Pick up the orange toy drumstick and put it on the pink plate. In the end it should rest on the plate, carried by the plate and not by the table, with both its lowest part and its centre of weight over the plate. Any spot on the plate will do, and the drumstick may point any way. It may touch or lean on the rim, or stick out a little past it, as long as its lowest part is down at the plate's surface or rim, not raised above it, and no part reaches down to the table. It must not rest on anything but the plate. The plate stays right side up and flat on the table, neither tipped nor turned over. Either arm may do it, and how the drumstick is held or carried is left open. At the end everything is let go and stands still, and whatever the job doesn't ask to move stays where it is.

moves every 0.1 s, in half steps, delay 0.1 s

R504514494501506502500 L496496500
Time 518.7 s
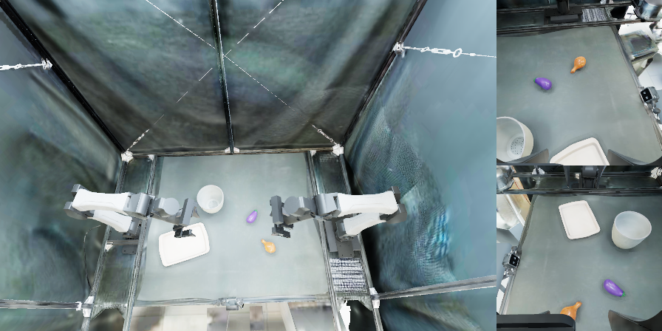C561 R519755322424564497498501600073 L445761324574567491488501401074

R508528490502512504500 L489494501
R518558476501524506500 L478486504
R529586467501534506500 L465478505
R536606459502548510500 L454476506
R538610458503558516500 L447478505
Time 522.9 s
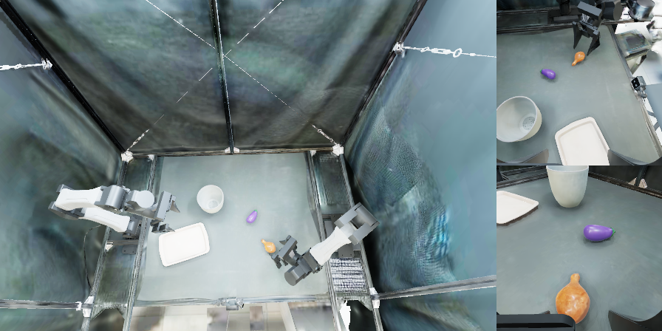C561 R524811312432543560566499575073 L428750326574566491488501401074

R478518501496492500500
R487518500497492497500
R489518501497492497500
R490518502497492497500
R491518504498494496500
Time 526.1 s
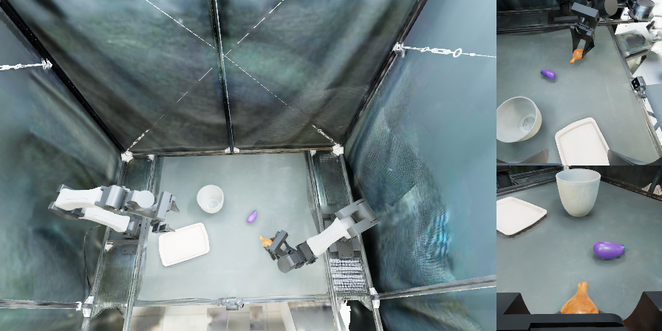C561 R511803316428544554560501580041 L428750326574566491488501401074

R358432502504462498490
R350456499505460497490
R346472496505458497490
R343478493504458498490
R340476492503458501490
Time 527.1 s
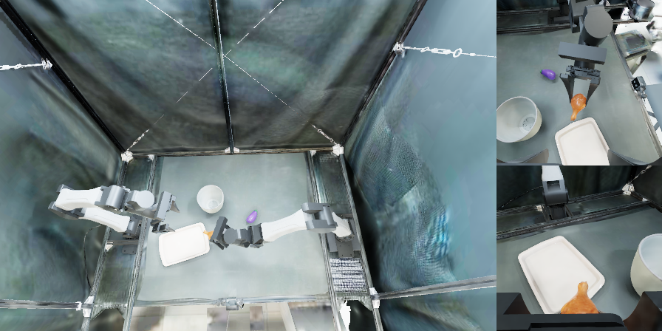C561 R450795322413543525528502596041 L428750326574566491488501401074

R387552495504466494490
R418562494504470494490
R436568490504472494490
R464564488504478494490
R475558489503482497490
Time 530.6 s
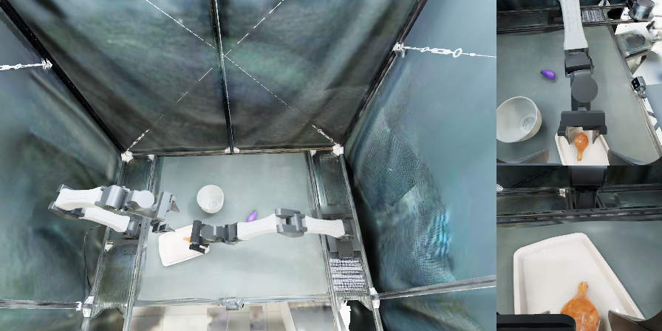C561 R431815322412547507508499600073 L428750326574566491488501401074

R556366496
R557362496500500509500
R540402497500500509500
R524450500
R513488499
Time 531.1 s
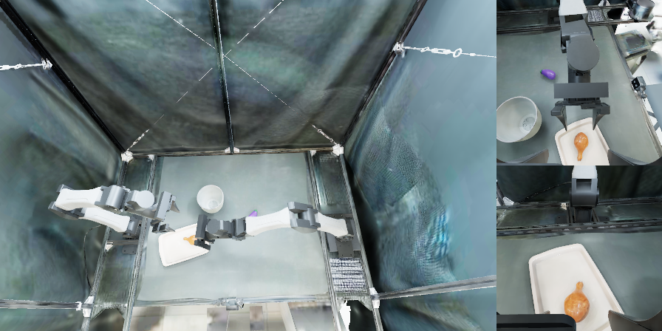C561 R439795323411544507508500600073 L428750326574566491488501401074

R513502500
R513500499
R511496499
R508492498
R502480499
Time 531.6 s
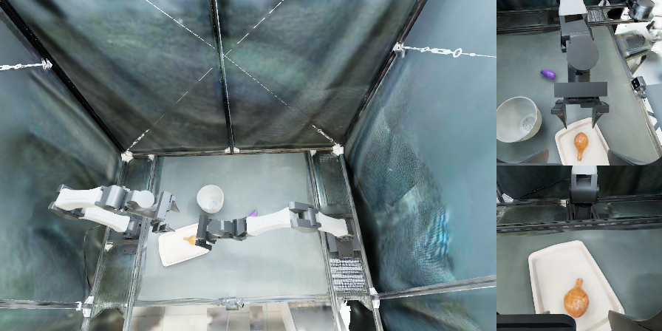C561 R441799323412547507508499600073 L428750326574566491488501401074

R497472499501502506500
R497472499499502507500
R497480499
R497492499
R499504498
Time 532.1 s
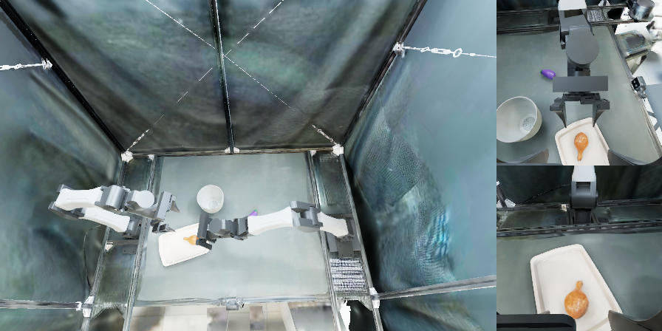C561 R440794323411544507508500600073 L428750326574566491488501401074

R501510497
R500510500
R500508500
R501508502
R499508503
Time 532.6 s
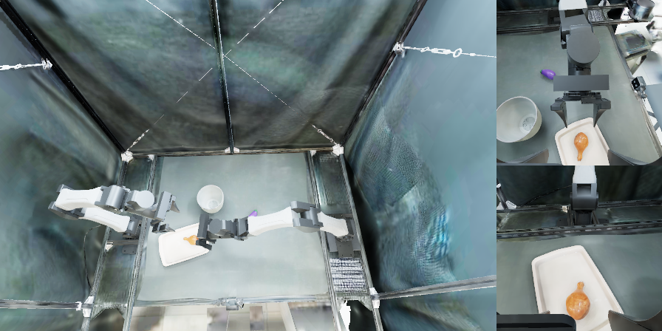C561 R440794322410544508509500600073 L428750326574566491488501401074

R501508502
R501508502
R501508502
R500508500
R500508500
R500508500
R501508502
R500508500
R500508500
R500508500
R500508500
R500506500
R500506500
R500506500
R500506500
R500504500
hold
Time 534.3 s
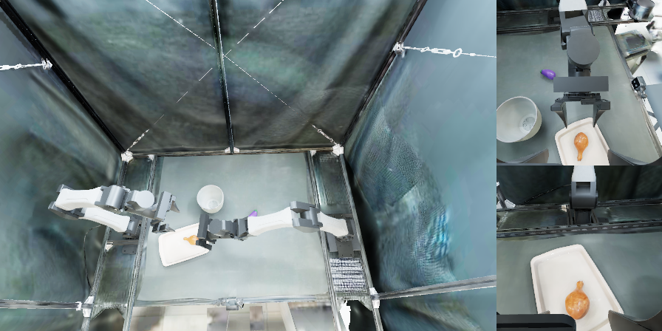C561 R440795322411544508509500600073 L428750326574566491488501401074

done
